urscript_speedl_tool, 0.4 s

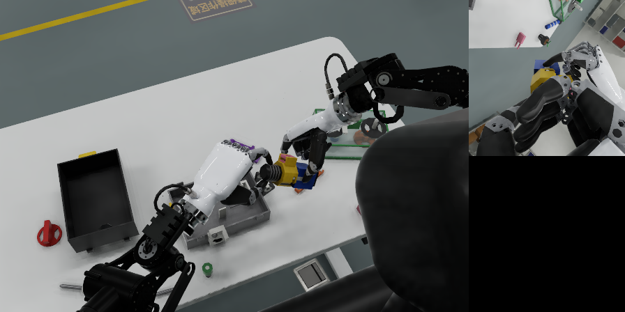R 121 771 478, -50 52 -69, -55 43 72, 40, tips -68 109 188, -75 172 205, -73 119 151, -92 124 140, -112 129 130. L 61 740 462, 90 40 15, 21 -71 67, 29, tips 49 113 185, 52 178 195, 53 126 143, 74 131 135, 94 134 126. Camera 968, 0 83 56, 100 0 0

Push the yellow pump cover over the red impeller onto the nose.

speedl(in_tool([0.000, -0.001, 0.001, 0.00, 0.00, 0.00]), a=5) # right
rq_move(255) # right
set_thumb([0.000, 0.000, 0.000]) # right
set_index([0.000, 0.000, 0.000]) # right
set_middle([0.000, 0.000, 0.000]) # right
set_ring([0.000, 0.000, 0.000]) # right
set_little([0.000, 0.000, 0.000]) # right
speedl(in_tool([-0.001, 0.001, 0.000, 0.03, 0.00, 0.23]), a=5) # left
rq_move(255) # left
set_thumb([0.000, 0.000, 0.000]) # left
set_index([0.000, 0.000, 0.000]) # left
set_middle([0.000, 0.000, 0.000]) # left
set_ring([0.000, 0.000, 0.000]) # left
set_little([0.000, 0.000, 0.000]) # left
